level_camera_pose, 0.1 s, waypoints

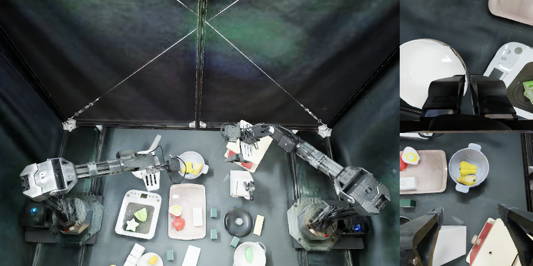R 125 1036 432, -64 77 -1, 0 1 100, 70. L -177 1161 367, -10 99 7, 21 9 -97, 1. Camera 1260, 2 90 44, 100 -2 0
R531759358436577499500501600070 L456790342490599507521509403001

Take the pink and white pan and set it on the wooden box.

L458776343494599510497509400000
